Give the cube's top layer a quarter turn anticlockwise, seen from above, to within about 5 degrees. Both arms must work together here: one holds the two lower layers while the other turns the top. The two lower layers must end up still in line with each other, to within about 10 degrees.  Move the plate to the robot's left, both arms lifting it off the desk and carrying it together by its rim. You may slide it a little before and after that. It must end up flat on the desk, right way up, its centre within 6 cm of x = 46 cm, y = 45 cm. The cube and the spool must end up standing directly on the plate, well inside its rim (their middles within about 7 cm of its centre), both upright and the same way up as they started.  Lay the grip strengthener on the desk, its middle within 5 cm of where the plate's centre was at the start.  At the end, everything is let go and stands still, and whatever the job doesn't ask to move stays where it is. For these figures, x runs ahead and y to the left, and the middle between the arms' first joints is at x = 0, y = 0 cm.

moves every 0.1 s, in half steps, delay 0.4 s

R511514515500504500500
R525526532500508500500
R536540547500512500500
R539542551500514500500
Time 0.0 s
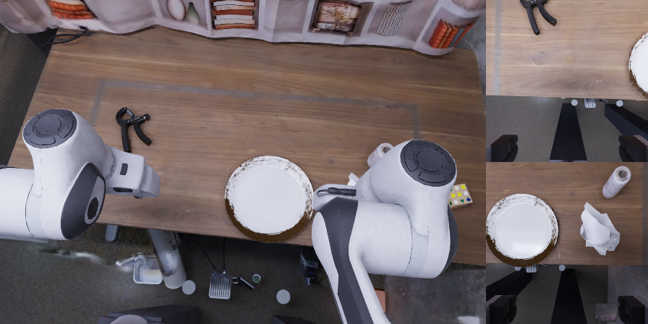C569 R561680292500600500600500491079e552594178 L438683303499600496600501491079e428593191

R534536547500512500500
R536536545500512498500
R537538549500512498500
R537540549500512500500
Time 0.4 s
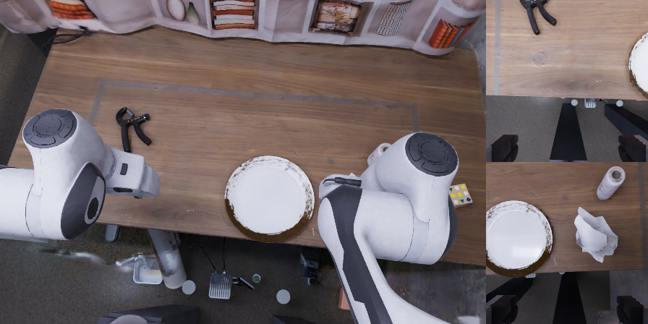C569 R566686298499600501599501484078e552590188 L438683303499600496600501491078e428593191

R537540549500512500500
R539538549500512500500
R536540547500512500500
R537540549498514500500
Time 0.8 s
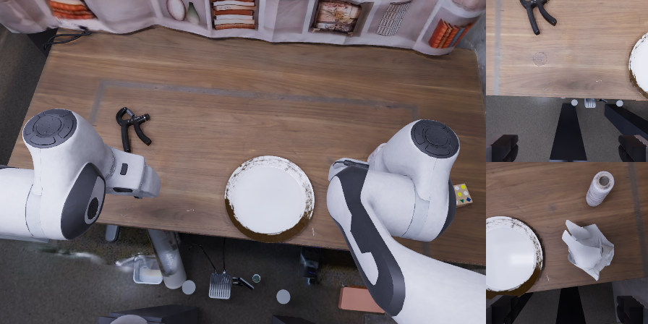C569 R574694307500600501597500475078e554587203 L438683303499600496600501491078e428593191

R537540549500514500500
R535538549500512500500
R536540547500512500500
R537540549500512500500
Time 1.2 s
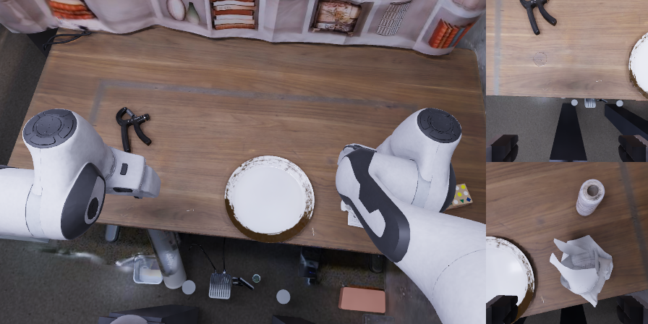C569 R581702317500600501594500466078e558587219 L438683303499600496600501491078e428593191

R537540551500512500500
R535542549500512500500
R534538545500512500500
R530532539500512500500
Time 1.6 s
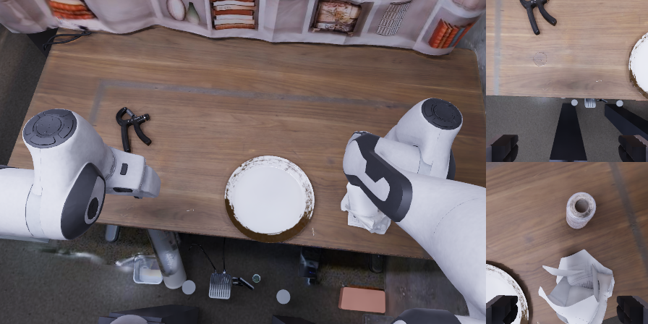C569 R589710326500600500590500457078e562591234 L438683303499600496600501491078e428593191

R523524530500508500500
R516518525500506500500
R516516521
R516516517500504500500
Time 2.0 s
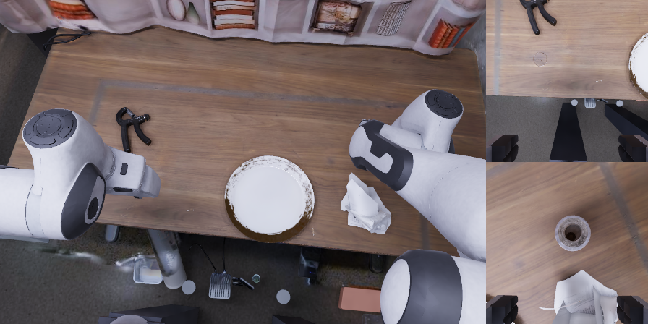C569 R596718335500600500586500449078e565596246 L438683303499600496600501491078e428593191

R511514515
R507510513500504500500
R507510511
R509510511500504500500
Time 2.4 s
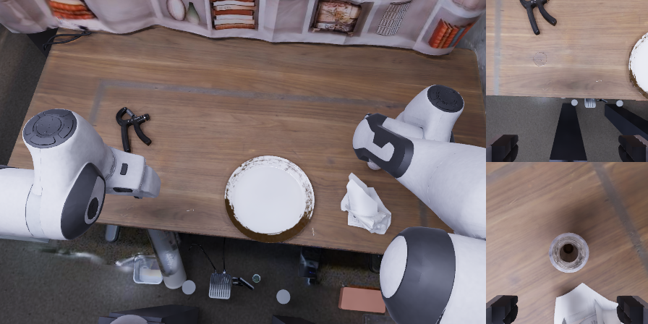C569 R599722340500600500584500446078e567599252 L438683303499600496600501491078e428593191

R509510511
R509508511
R505506506
R502504502
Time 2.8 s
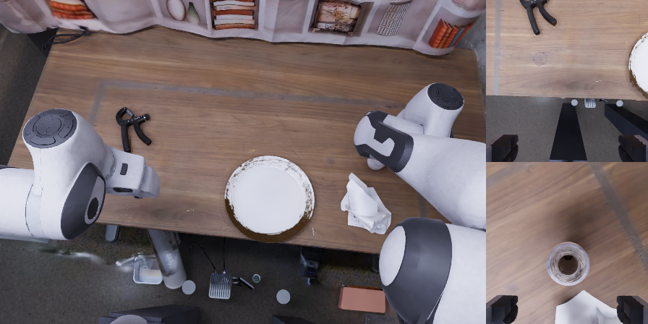C569 R601724342500600500583500444078e568601255 L438683303499600496600501491078e428593191

hold
hold
R507516511
R516530523
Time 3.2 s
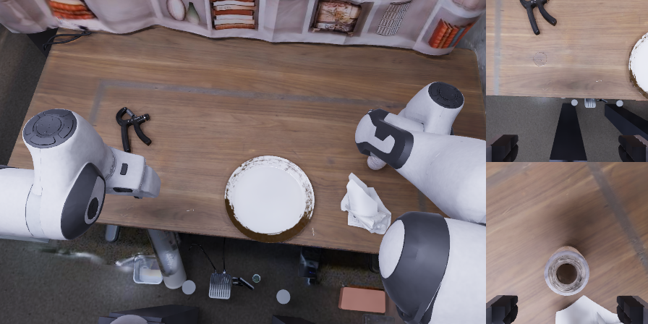C569 R602725344500600500582500443078e569603257 L438683303499600496600501491078e428593191

R514544521
R507546511
R498542502
R500540502
R500530502
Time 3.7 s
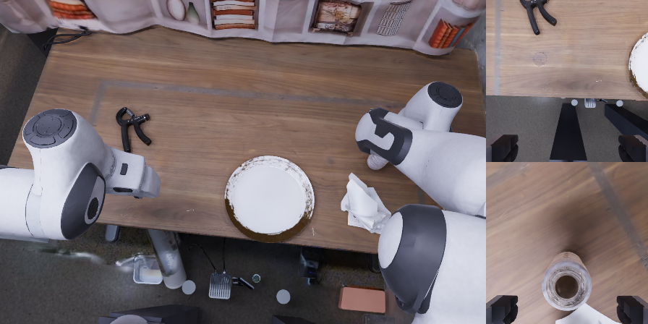C569 R604729346500600500582500443078e570605260 L438683303499600496600501491078e428593191

R500518502
R500504500500502500495
R500500500500502500495
R500500500500500500493
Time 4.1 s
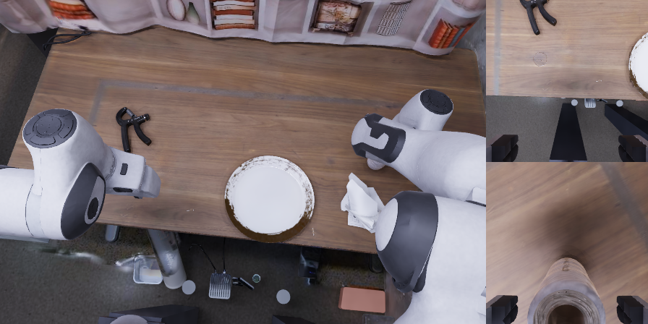C569 R604738347500600500582500443078e571610265 L438683303499600496600501491078e428593191

R500500500500500500493
R500500500500500500493
R500500500500500500493
R500500500500500500493
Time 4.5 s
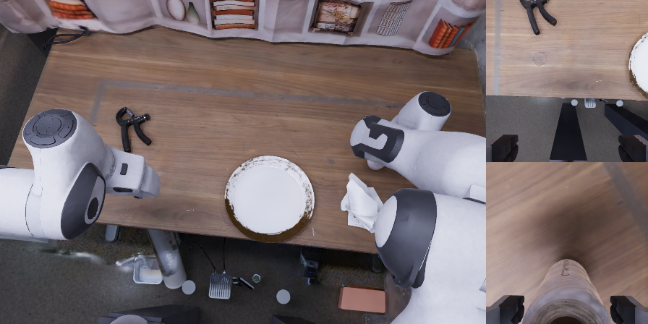C569 R604739347500600500582500442068e572611266 L438683303499600496600501491078e428593191

R500500500500500500493
R500500500500500500493
R500500500500500500495
R500500500500500500495
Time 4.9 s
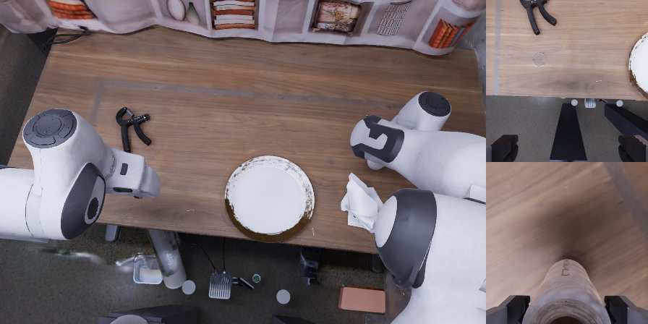C569 R604739347500600500582500442054e572611266 L438683303499600496600501491078e428593191

R500478500500500500506
R500456500
R494422497500504500500
R491404491498508500500
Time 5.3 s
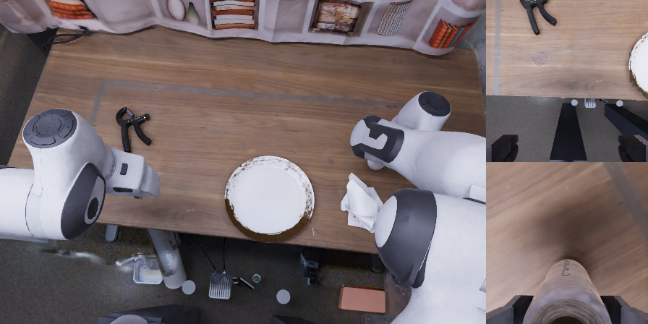C569 R604739347500600500582500442051e571610265 L438683303499600496600501491078e428593191

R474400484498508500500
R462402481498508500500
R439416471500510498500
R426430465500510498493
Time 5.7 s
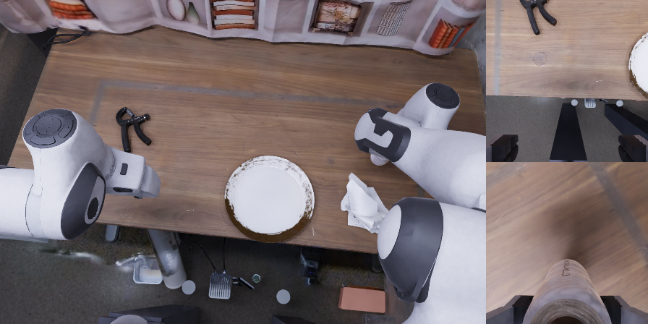C569 R604728347500600501580501441051e570606260 L438683303499600496600501491078e428593191

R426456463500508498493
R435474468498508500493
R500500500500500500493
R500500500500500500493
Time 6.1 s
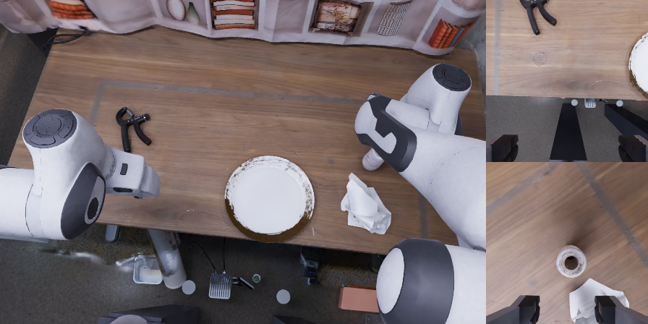C569 R594709344500600501576500435041e564596248 L438683303499600496600501491078e428593191

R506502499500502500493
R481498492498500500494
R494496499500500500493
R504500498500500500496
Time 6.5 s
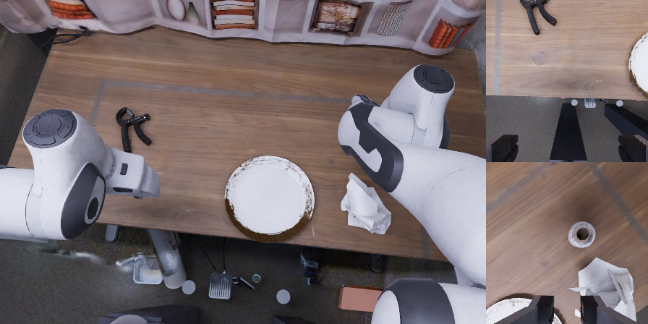C569 R586704340500600501574500433018e561592240 L438683303499600496600501491078e428593191

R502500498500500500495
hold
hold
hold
